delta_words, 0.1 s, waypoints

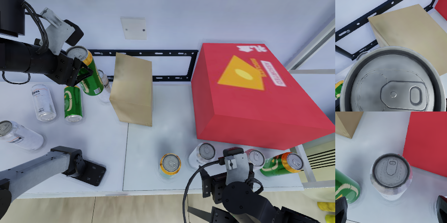R 170 494 77, -18 67 72, 97 1 24, 93. L -220 367 316, 33 77 55, 84 2 -54, 67. Camera 693, 5 89 45, 100 -6 0

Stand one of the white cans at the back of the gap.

R right 0 tipaway 0 close 1 L right 30 up 50 away 25 tipaway 3 ccw 3 tipright 2 close 41
